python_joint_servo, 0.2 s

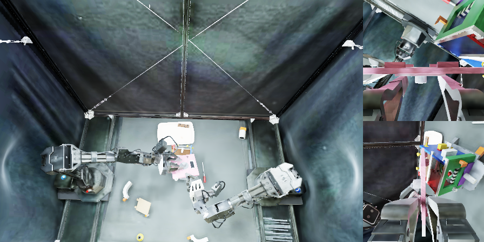R joints 25 11 8 -61 84 -155, 6 -31 238, 81 31 -50, -50 -9 -86, 6. L joints 15 -6 41 39 -23 -64, 66 1 219, 0 -96 -30, 85 15 -50, 43. Camera -212 12 1254, 44 -1 -90, 2 -100 2
right.servo_j([0.431, 0.192, 0.135, -1.057, 1.458, -2.712])
right.gripper.move(0.006)
left.servo_j([0.262, -0.108, 0.719, 0.688, -0.407, -1.113])
left.gripper.move(0.043)

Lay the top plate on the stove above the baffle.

right.gripper.move(0.000)
left.servo_j([0.248, -0.086, 0.700, 0.659, -0.421, -1.081])
left.gripper.move(0.044)
